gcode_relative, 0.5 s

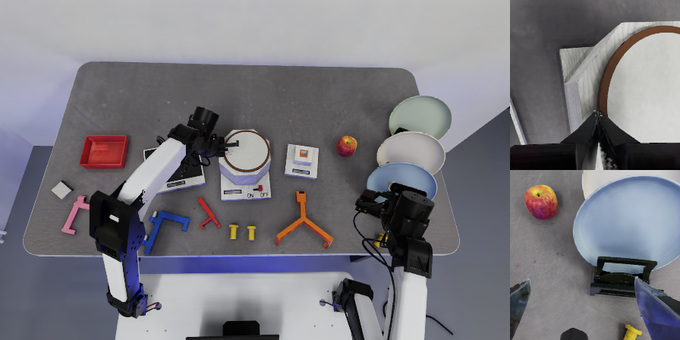R 242 -379 210, 67 -25 -70, -35 -94 0, 83. L 438 66 115, 34 -29 -89, -7 -96 29, 0. Camera -1 -6 942, 41 -4 -91, -2 -100 3

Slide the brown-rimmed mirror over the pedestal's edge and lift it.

T1 G91 G1 X0.0 Y0.0 Z0.0 A0.0 B0.0 C0.0 S84.7
T2 G91 G1 X1.6 Y-26.8 Z1.0 A0.1 B-0.1 C0.1 S0.0
